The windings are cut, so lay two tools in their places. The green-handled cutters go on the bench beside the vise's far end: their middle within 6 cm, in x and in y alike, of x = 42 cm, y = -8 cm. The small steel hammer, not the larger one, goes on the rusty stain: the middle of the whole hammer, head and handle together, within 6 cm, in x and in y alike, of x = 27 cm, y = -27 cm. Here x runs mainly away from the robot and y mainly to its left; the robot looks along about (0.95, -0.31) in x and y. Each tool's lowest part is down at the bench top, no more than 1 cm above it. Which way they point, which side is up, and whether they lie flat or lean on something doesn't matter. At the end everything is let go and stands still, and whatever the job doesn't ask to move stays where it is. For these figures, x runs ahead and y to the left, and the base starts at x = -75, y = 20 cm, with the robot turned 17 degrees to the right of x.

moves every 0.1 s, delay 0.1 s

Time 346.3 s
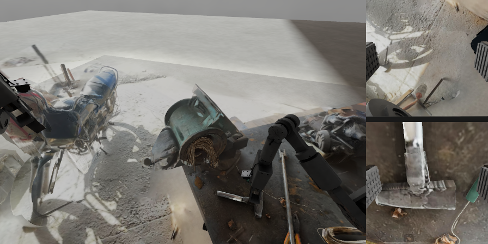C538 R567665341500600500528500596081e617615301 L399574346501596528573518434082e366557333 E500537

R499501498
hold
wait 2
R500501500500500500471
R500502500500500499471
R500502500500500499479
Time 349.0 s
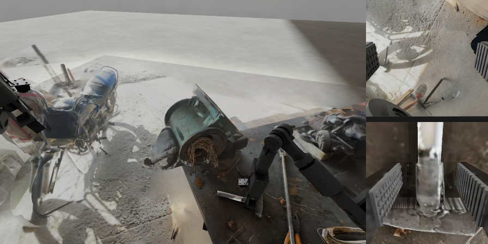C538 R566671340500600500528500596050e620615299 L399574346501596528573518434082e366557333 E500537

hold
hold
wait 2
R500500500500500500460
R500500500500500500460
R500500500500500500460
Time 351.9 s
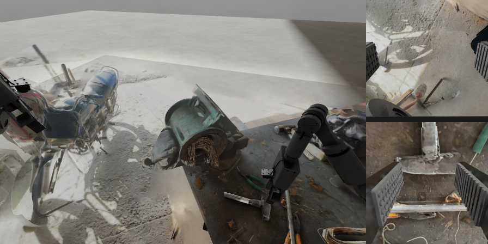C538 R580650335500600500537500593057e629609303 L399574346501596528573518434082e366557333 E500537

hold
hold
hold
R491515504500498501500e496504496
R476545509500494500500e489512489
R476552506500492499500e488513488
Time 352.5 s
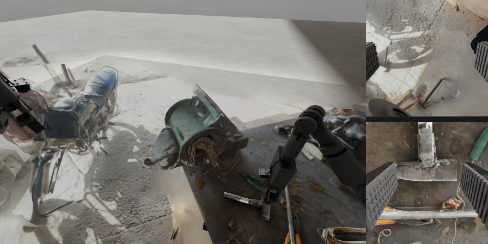C538 R575658338500600501533499594058e628610302 L399574346502596528573518434082e366557333 E500537

R490526500499496499500e494506493
R498505498
hold
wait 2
R502501501501500501494
R505502501501500501494
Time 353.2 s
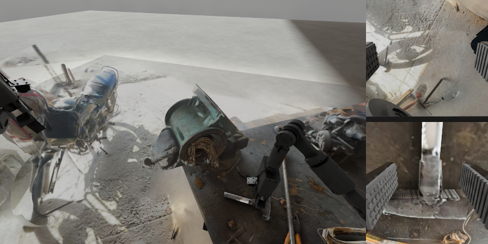C538 R572665338499600501529499596058e626613299 L399574346501596528573518434082e366557333 E500537

R504501500500501500495
R501503500
R500504500
R500505500e505496502
R500505500e506496503
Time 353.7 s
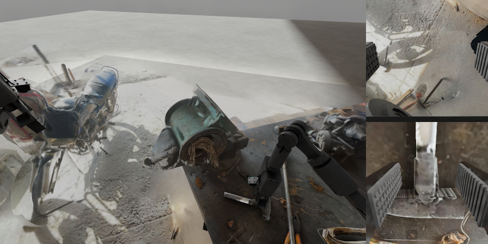C538 R573667338499600501530499595051e627613298 L399574346501596528573518434082e366557333 E500537

R501504500
R500503500
R501503499
R501503500
R500503500
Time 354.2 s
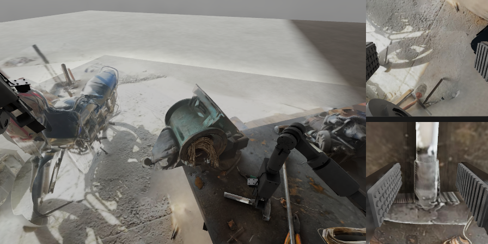C538 R573669338499600501530500595051e629612298 L399574346501596528573518434082e366557333 E500537

R500503500
R500502500e504496504
R500502500e505495504
R501502500
R500502500
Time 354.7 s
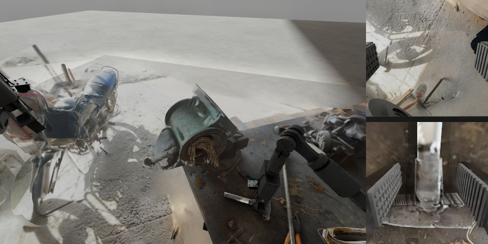C538 R574671338500600500530500595051e630612298 L399574346501596528573518434082e366557333 E500537

R500502500
R500503500
R500503500
R500502499
R500501500e505495504
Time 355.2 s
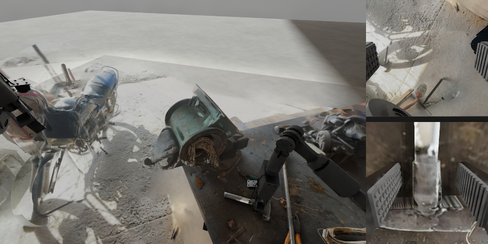C538 R573671338499600501530500595051e630612298 L399574346501596528573518434082e366557333 E500537

Re505495504
hold
hold
hold
hold
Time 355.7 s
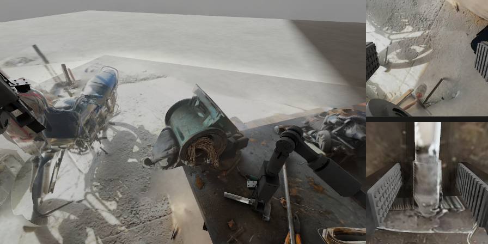C538 R574672338500600500530500595051e631611299 L399574346501596528573518434082e366557333 E500537

R500501499500500500460
R500501500500500500460
R500500500500500500460
R500500500500500500475
R500500500500500500475
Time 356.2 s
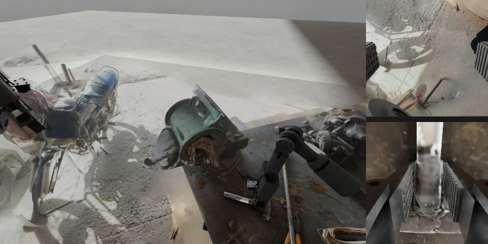C538 R573672338500600500530500595026e632610300 L399574346501596528573518434082e366557333 E500537

R500500500500500500475
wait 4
R501481500
R501463501
R514461510501503500490
R526464517501506500490
R531471517500507500490
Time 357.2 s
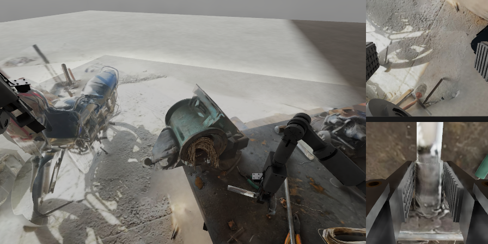C538 R579657340500600500534500594026e634605304 L399574346501596528573518434082e366557333 E500537

R531476516500507500490
R517488510501504500490e515487504
R504498503e507493502
hold
hold
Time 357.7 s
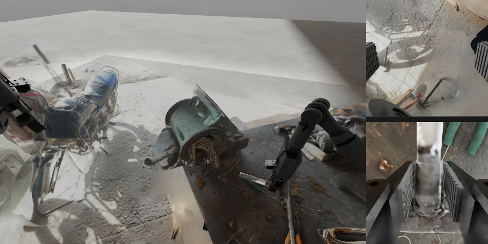C538 R587651344500600500540500592026e644599304 L399574346501596528573518434082e366557333 E500537

hold
R512504503499503500490e508498496
R543516508496511501490e529494483
R583527513495519501490e550487467
R615527514497524499490e561478457
R627518511500525498490e558470456
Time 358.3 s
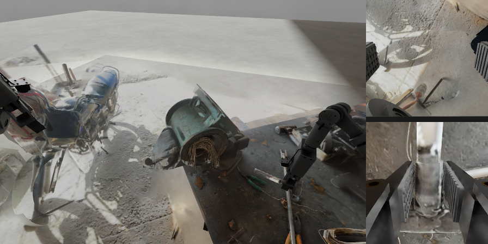C538 R617660351497600497561504579026e656594296 L399574346502596528573518434082e366557333 E500537

R616505508502521496490e547467464
R577500503502513496490e528477478
R530499500501504498490e510491491
R506500499
hold
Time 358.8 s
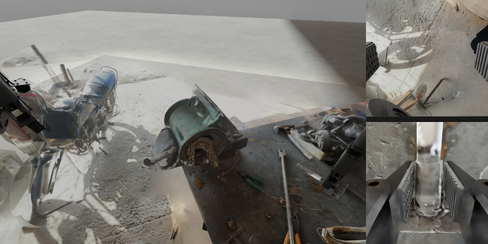C538 R650661353501600499576500565026e671585284 L399574346501596528573518434082e366557333 E500537

hold
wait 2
R500506501
R500512501
R499513500
R499513500500501501490
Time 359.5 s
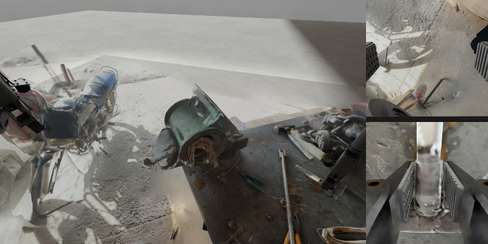C538 R651665353501600500576500565026e671587284 L399574346501596528573518434082e366557333 E500537

R500514500
R499514500
R499510500
R500506500
R500503500500500500516
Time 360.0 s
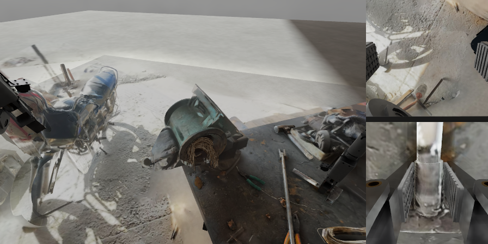C538 R651671353500600500577500564026e669589283 L399574346501596528573518434082e366557333 E500537

R499501500500500500516
R499500500500500500515
R500500500500500500506
hold
hold
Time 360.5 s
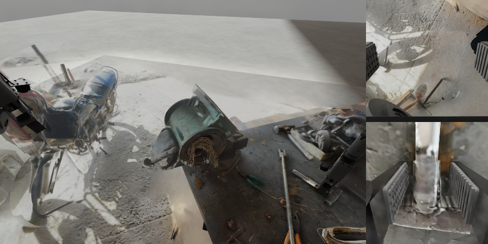C538 R651671353500600500577500564039e669589283 L399574346501596528573518434082e366557333 E500537

hold
R499482500
R498464501
R486461508500499500540
R473464514500498500540
R469470516501498500531
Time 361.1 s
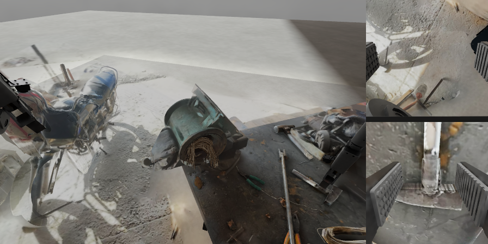C538 R644656356500600499576501565068e670584288 L399574346501596528573518434082e366557333 E500537

R469476517501498500512
R483487510
R495496504
hold
hold
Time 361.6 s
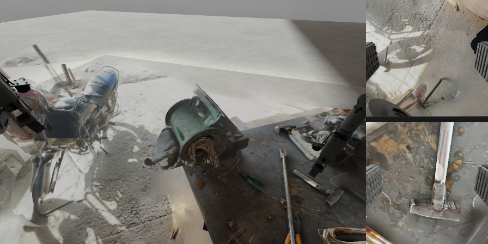C538 R636648361499600501574500567079e665584296 L399574346501596528573518434082e366557333 E500537

hold
R490507501e494506503
R463522503499500501500e477520513
R430536504497499501500e456533523
R401536509498496501500e437536533
R390527509501493501500e430530533
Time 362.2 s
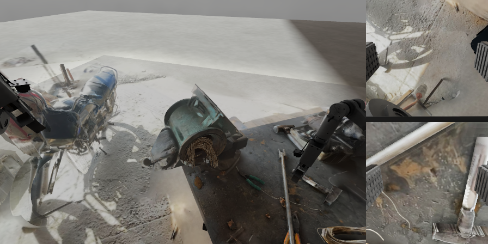C538 R612662362500600497574502567079e652592303 L399574346501596528573518434082e366557333 E500537

R402515507503493500500e437520527
R435505503502494500500e457509518
R473500501501497500500e482503507
R494499500
hold
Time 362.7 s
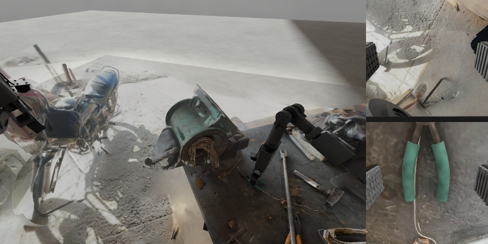C538 R582666364500600501569500573079e631600312 L399574346501596528573518434082e366557333 E500537

hold
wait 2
R501508498e501503497
R502521495e502508490
R503523493e502509489
R502512494e501505494
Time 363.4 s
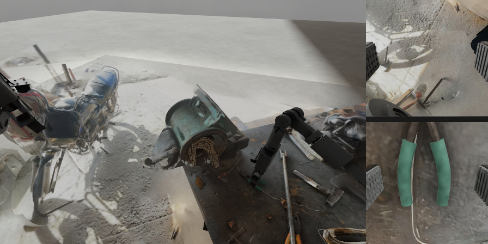C538 R583672362500600501569499573079e632601310 L399574346501596528573518434082e366557333 E500537

R501502498
hold
hold
hold
R500500500500499500460
R500500500500499500460
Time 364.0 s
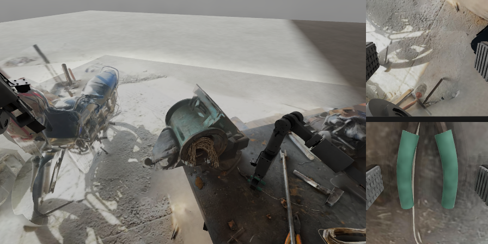C538 R583673362500600501568499573063e632602309 L399574346501596528573518434082e366557333 E500537

R500500500500500500460
R500500500500500500460
R500500499500500500460
R500500500500500500460
R501482500
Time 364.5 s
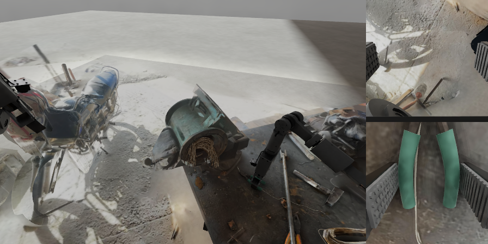C538 R583673362500600501568499573055e633601309 L399574346501596528573518434082e366557333 E500537

R502463500
R517461501500506500490
R530465501500512500490
R534472500501512500490
R535477501501512500490
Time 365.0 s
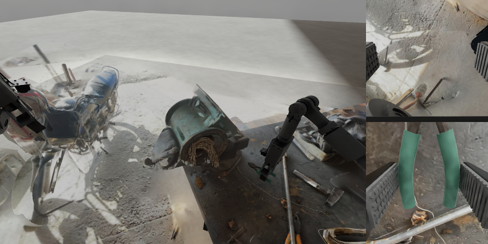C538 R593655362500600501577500563055e638596311 L399574346501596528573518434082e366557333 E500537

R521488500500507500490
R506497500
hold
hold
hold
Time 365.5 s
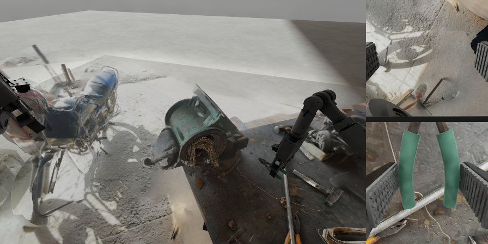C538 R599651362500600500581500558055e642594311 L399574346501596528573518434082e366557333 E500537

R501500506500502500490e498499502
R503503519501509500490e494498507
R507506534501516501490e489496511
R511508543500520501490e485494515
R514511544500523501490e483493517
R515513539500523500490e483492516
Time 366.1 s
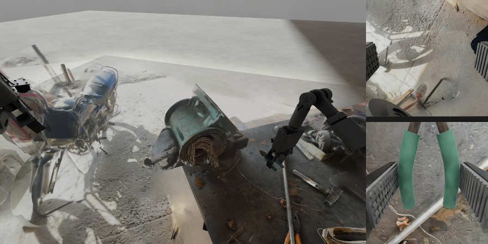C538 R604656379499600501595500531055e637592315 L399574346501596528573518434082e366557333 E500537

R514513531499520500490e483492515
R512511521498516500490e486493512
R506507512499509500490e491495508
R502502505e496498503
hold
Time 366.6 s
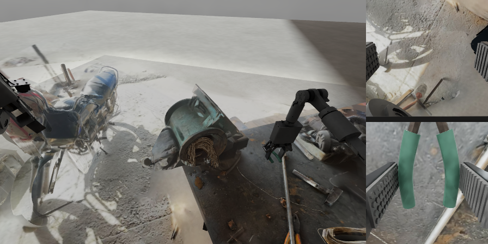C538 R609661389500600500600500507055e631589321 L399574346501596528573518434082e366557333 E500537

hold
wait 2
R500503505
R500507510
R499507511
R498507511
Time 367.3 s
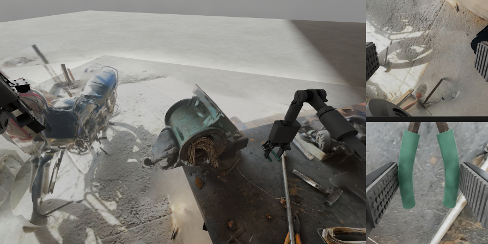C538 R609663392500600500600500507055e629588322 L399574346501596528573518434082e366557333 E500537

R499507511
R499504507
R500504507
R500506510499500499490
R498506511
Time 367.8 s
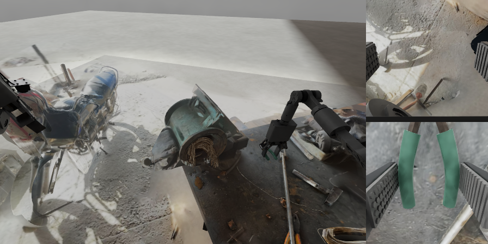C538 R609667398501600500600499507055e623585327 L399574346501596528573518434082e366557333 E500537

R498506511
R498507511
R499504507
R499506501
R500511500
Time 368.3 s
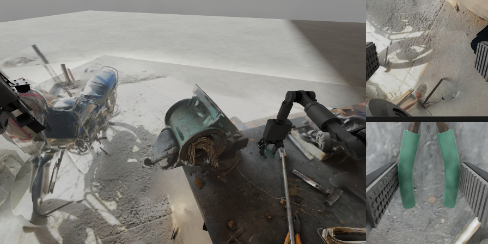C538 R609669402501600500600499507055e618581330 L399574346501596528573518434082e366557333 E500537

R500510499
R499507499
R500503500500499500517
R500500500500499500517
R500500500500500500516
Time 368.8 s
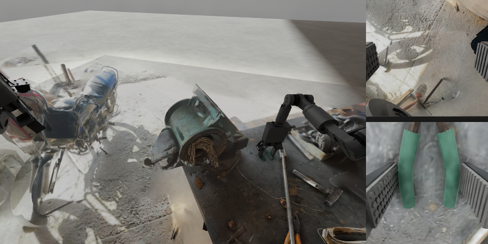C538 R609673402501600499600499508063e617581330 L399574346501596528573518434082e366557333 E500537

R500500500500500500508
hold
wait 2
R500483500
R500466499
R500460491501500500511
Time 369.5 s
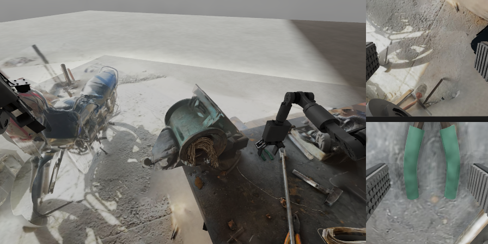C538 R608665402501600499600499508069e620581330 L399574346501596528573518434082e366557333 E500537

R499458482501500500511
R500462479500500500509
R500467479
R500482489
R502496498
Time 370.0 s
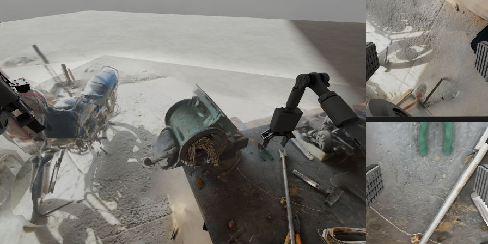C538 R607647393500600500600500508078e629582326 L399574346502596528573518434082e366557333 E500537

hold
hold
hold
hold
hold
